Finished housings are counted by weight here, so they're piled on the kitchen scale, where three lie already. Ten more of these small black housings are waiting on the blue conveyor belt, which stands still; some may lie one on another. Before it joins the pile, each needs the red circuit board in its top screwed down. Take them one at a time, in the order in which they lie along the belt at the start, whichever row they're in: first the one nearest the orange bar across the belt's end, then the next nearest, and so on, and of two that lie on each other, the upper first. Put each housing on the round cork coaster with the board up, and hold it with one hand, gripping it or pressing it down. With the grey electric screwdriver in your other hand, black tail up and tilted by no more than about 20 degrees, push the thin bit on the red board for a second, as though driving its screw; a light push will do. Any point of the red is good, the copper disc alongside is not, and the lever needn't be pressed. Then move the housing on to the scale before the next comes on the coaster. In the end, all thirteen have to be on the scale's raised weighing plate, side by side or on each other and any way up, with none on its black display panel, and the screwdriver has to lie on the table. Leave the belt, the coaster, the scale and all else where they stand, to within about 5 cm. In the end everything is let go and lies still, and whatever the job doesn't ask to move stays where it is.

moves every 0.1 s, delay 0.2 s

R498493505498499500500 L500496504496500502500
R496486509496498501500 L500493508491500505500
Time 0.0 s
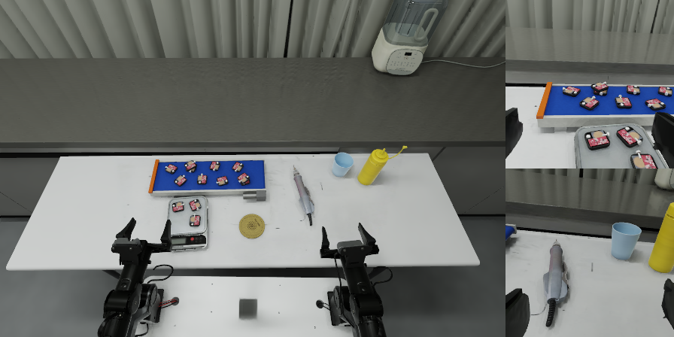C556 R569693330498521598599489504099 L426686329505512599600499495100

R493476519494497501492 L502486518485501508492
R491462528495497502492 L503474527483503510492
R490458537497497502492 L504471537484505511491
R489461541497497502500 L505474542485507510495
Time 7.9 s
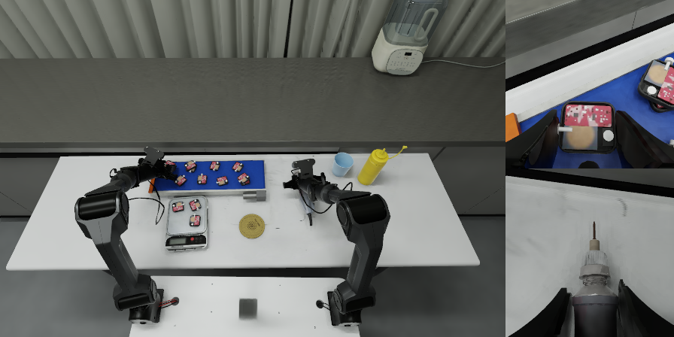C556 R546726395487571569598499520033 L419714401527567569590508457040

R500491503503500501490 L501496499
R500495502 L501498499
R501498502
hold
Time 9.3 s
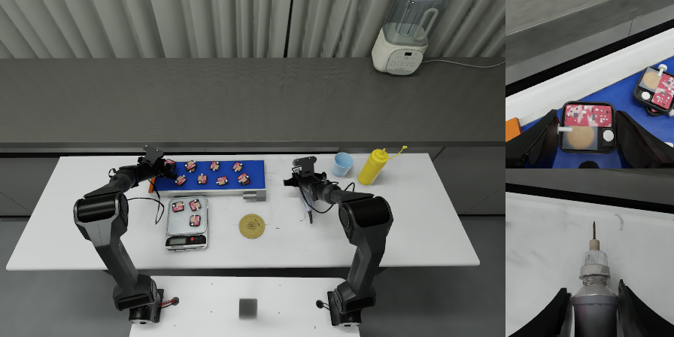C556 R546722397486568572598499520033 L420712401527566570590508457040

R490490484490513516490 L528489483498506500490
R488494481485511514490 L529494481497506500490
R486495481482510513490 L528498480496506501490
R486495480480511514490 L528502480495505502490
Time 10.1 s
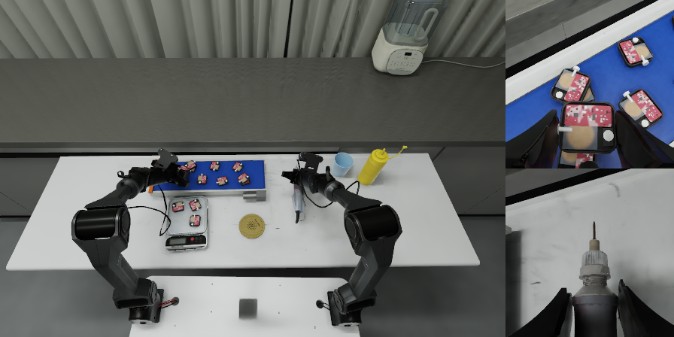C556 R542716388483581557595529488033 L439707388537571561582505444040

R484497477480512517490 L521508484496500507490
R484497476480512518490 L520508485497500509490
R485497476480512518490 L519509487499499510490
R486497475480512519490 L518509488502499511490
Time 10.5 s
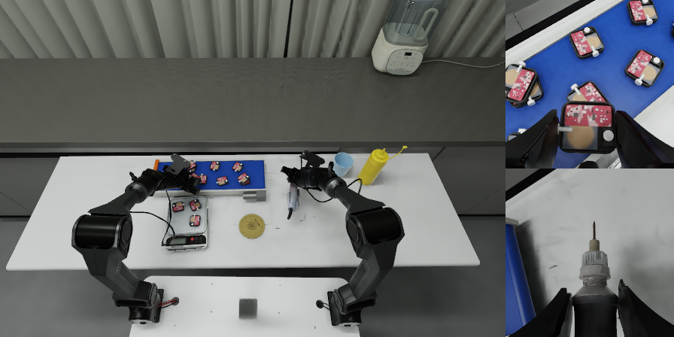C556 R539714383476586546586541469033 L450708380538576553579504438040

R485496475480512519490 L518509489504499512490
R484496474479512519490 L518508491508499511490
R482496473479512519490 L519506493512498509490
R481496472478511520490 L519505495516494504490
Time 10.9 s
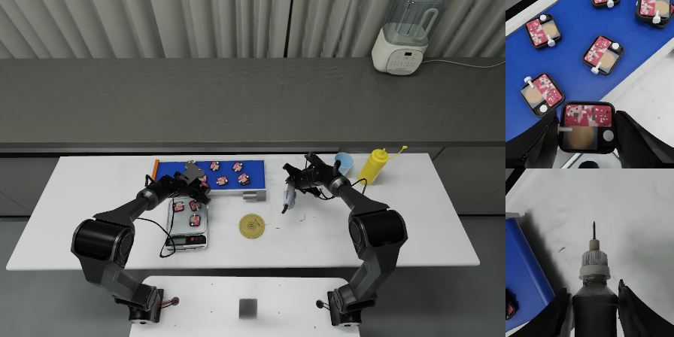C556 R536712378467587538572549450033 L459711371532580550576510435040

R481495471478511520490 L520503497519491498490
R481496469478510521490 L521502499518494496490
R480496468477510521490 L522500500516499496490
R478497466476510521490 L526498499514506497490
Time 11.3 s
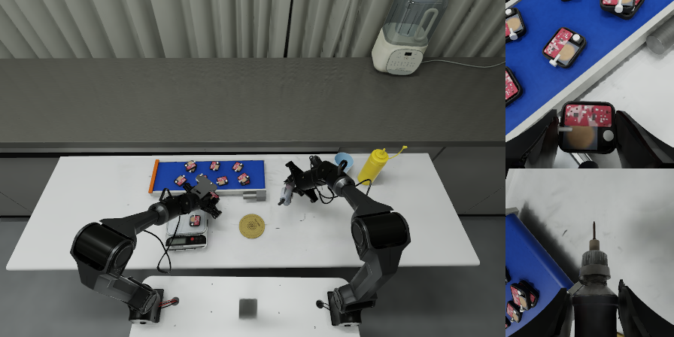C556 R534710374458585532555552434033 L467715364529576558579516440040

R477497465476510522490 L529498497513510498490
R476496464476510522490 L531499496512512496490
R476495464475509523490 L532500496511513495490
R475494464475509524490 L534501495509514493490
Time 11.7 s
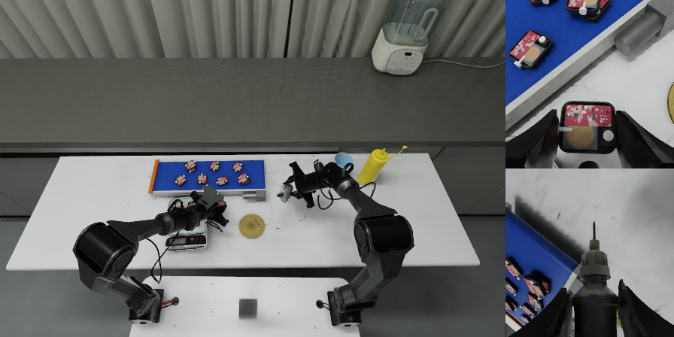C556 R531709370449581528535549420033 L474716358535572560574517435040

R474493463475508525490 L537502493507515492490
R474491463475508525490 L539502491505516491490
R473490464475508526490 L541502489504516490490
R472488464475508526490 L543502487502516490490
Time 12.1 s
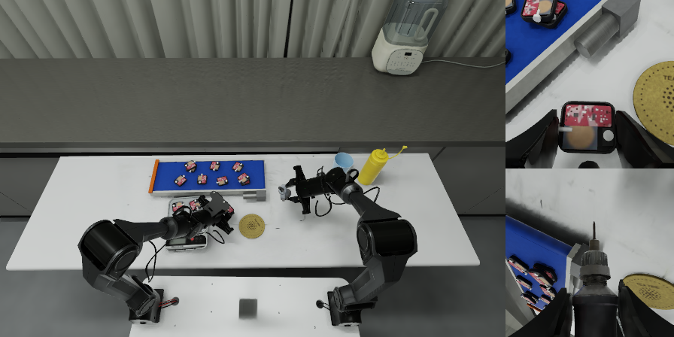C556 R529708364440576525514540410033 L481718354544571555566516427040

R472487464476507526490 L543502486501516489490
R474488469481503522490 L536499491502513490490
R474487470482501522490 L534497493502512490490
R475487472483500522490 L534495494502511490490
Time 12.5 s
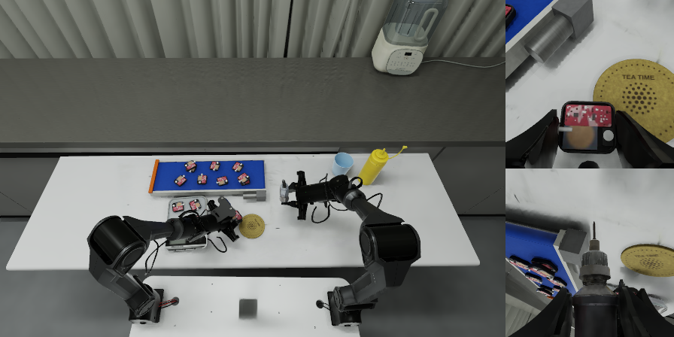C556 R526707359433570524495528404033 L488722348552571547558511419040

R475486472483500522490 L533496494502511490490
R475486473484499521490 L532495494502511490490
R476486475486498519490 L527494496502509491490
R476485475487497519490 L526495496502508492490
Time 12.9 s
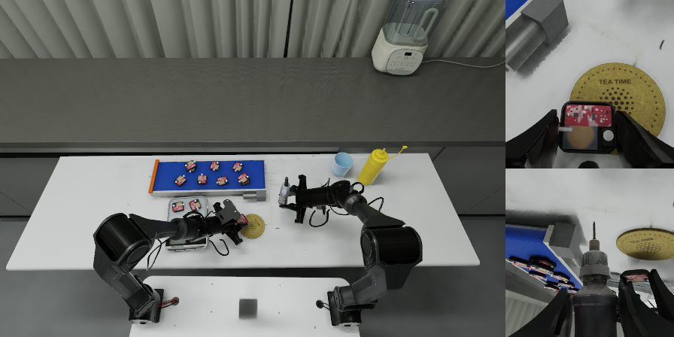C556 R525707357429566525486521403033 L492723346556571543553508416040

R476485475486497520490 L525497496502508492490
R475484474486498521490 L524499496502507493490
R475484474485498521490 L524499496502507493490
R475483474485498522490 L525498496502508492490
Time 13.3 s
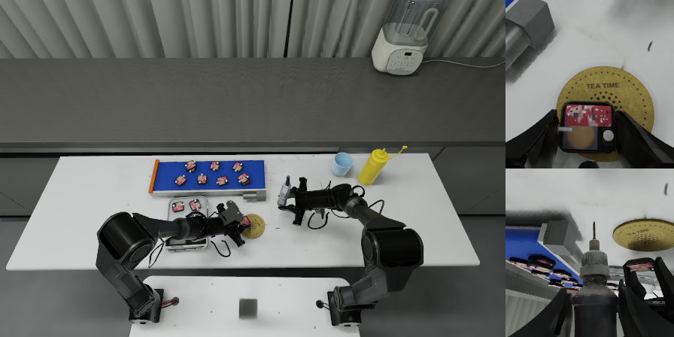C556 R524707355427564525480516403033 L495724345557571540551507414040

R475483476487496520490 L522497498502507492490
R476483478489495519490 L520495499502506492490
R477483480491494517490 L520493499503506492490
R478483480492493517490 L519493500503505492490
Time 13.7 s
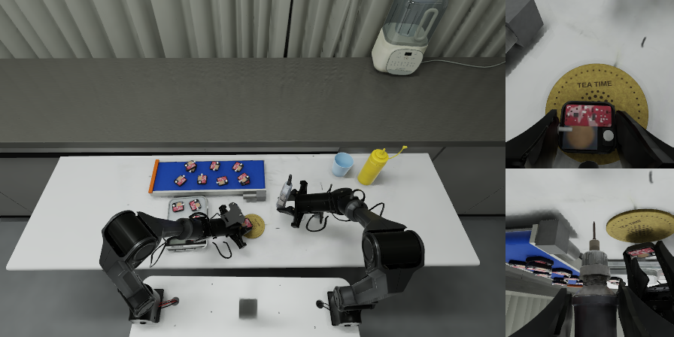C556 R523707353426562526475510404033 L496725344558572539549507413040

R478484480492493516490 L519493500503505492490
R478484480492492516490 L518493500503505492490
R479485481492492515490 L516493500503505492490
R482487481493492513490 L514492500502504493490
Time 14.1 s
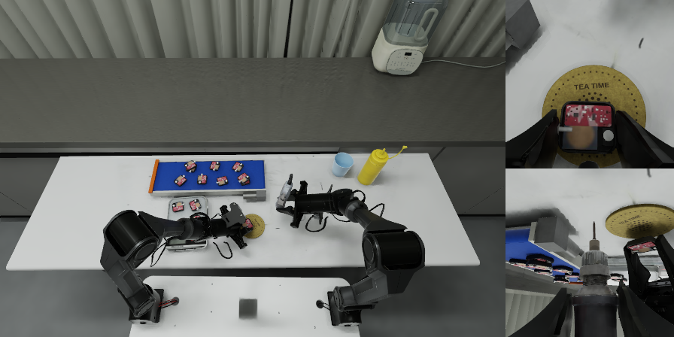C556 R522705353424559526473508404033 L497725344559571538548507413040

R485489483495492510490 L510493500502503494490
R488490485496493508490 L506494501501501496490
R490492487497494506490 L503496500
R493494490498495505490
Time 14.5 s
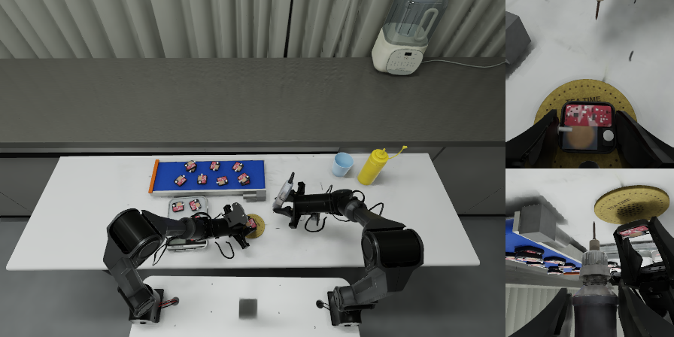C556 R519704351419555522476502403033 L500724344564567537545506411040

R495496493499497503490
R497497496
R498499498
hold
